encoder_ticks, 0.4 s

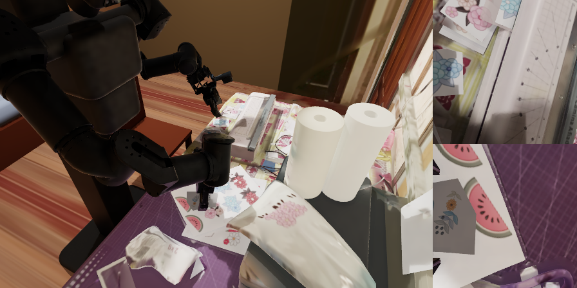R joints -57 -9 97 -66 47 -57 61, 296 -6 11, -15 -9 -98, -53 85 0, 87. L joints 41 1 41 -137 17 74 -11, 159 454 59, 42 18 -89, 39 -92 0, 107. Camera 597 -502 754, -33 69 -65, 90 43 -1
1403,1944,3147,1300,2577,1403,2745,87,2518,2056,2510,489,2242,2886,1918,107

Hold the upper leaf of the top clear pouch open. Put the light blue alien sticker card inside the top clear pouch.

1403,1945,3147,1301,2577,1403,2746,89,2519,2056,2509,499,2264,2879,1946,107
